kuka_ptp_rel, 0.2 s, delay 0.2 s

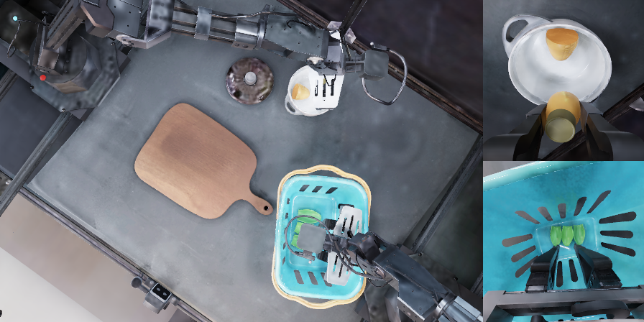R joints -8 -19 59 17 32 -41, 1 -216 62, -12 33 -94, 94 34 0, 29. L joints 29 38 -24 1 57 -4, 284 -39 90, 17 -27 -95, 85 53 0, 34. Camera -18 -21 912, 7 5 -100, 57 -82 0

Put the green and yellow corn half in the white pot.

R: PTP_REL {A1 0.11, A2 -3.34, A3 -3.34, A4 -1.62, A5 6.14, A6 2.06}
R: GRIP(29.7)
L: PTP_REL {A1 0.06, A2 0.88, A3 0.93, A4 0.00, A5 -1.74, A6 0.02}
L: GRIP(23.6)
